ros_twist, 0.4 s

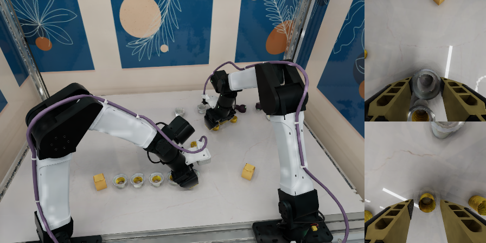R 456 -186 22, 23 12 -96, 48 -88 0, 47. L 207 -54 23, 8 -48 -87, -98 -17 1, 48. Camera -297 19 676, 77 -7 -64, -9 -100 0

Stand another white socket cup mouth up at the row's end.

right_twist: {linear: {x: 0.001, y: 0.002, z: -0.001}, angular: {x: 0.00, y: -0.01, z: 0.00}}
right_gripper: {position: 0.046}
left_twist: {linear: {x: 0.002, y: -0.003, z: 0.001}, angular: {x: -0.02, y: 0.00, z: 0.00}}
left_gripper: {position: 0.046}
